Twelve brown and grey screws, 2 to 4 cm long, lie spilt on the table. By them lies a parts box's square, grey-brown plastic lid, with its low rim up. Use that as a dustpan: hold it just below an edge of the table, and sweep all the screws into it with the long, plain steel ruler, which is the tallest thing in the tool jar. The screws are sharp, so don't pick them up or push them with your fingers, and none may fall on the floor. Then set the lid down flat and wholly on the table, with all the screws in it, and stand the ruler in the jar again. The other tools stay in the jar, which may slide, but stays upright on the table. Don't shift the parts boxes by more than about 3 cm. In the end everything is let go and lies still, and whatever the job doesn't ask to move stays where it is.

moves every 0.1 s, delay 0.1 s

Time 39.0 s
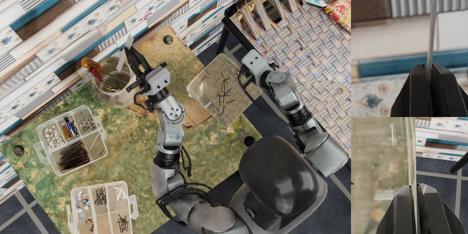C580 R551805342452574546570501571002e593778286 L477727332447467578579514560002e499763254

R464501493500494499499 L502525499
R464502492500494499499 L502525499501501503499
R461502492500494499499 L502526499502501503499
R463501492500494499499 L501525499e510514494
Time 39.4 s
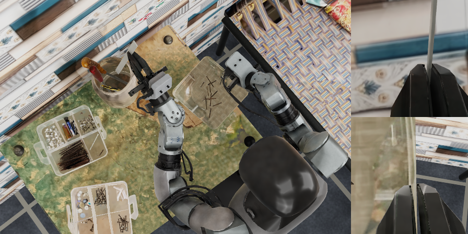C580 R539806339449575543566502575002e586777288 L478736331448463577578517560002e501767251

R463501493501494499499 L502526498501500503499e512514494
R463500493502494499499 L501528497501500503499
R470499494502495500499 L498521497
R477502496502495500499 L500521498501500502499
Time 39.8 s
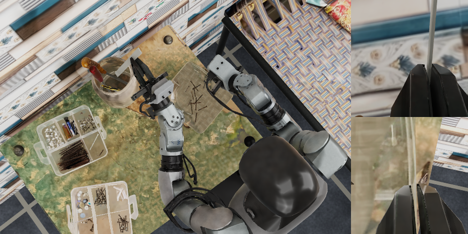C580 R528807337448575540562501578002e579776288 L478744331450460577578519560002e504771249

R480503497502496500499 L502523499501500502499
R481501497502496500499 L502523499
R485501497501496500499 L501520499500500501499
R488502498502496500499 L501518498
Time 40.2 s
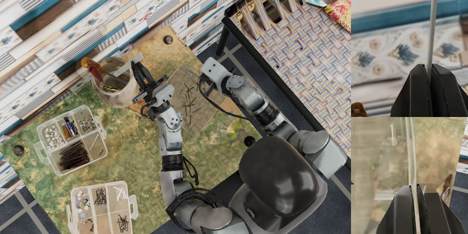C580 R525809337448576539561501579002e576776288 L478749331452457576577520560002e505772249

R488502498502496501499 L501518498500500500499
R489500498502497501499 L501515499
R490500497501497501499 L501514499
R491500497501497501499 L501513499499500500499
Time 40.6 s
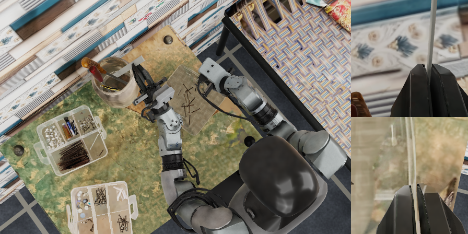C580 R525811337448576539561500580002e576776288 L478753330452456576577521561002e506773249

R491500497502497501499 L501513499
R491500497502497501499 L501514499
R492501497501497501499 L501512499
R492500496500497501499 L501509499
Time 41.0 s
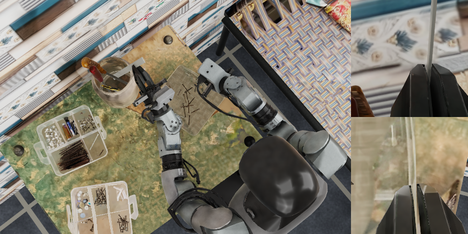C580 R524811337447575540560500580002e576776288 L479755330453455576577522560002e506773249

R493500496500497501499 L501508499
R494500496 L501507500
R494500496 L501507500
R495500496 L501507500
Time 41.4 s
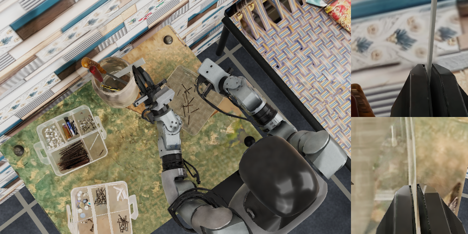C580 R524811337447575540559500580002e576776288 L479756330453456576577522560002e507773249

R495500496 L501505499
R496500496 L500503499
R497500498
R498500498
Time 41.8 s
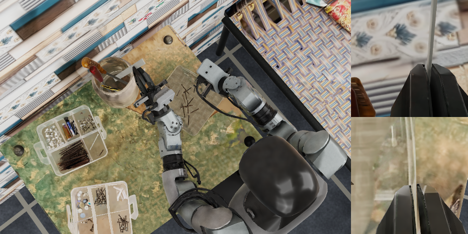C580 R523811337446575540559499581002e576776288 L479757330452456576577522560002e507773249

hold
hold
hold
R500500500500500500520 L500501500500500501532
R500500500500500500520 L500501500500500501532
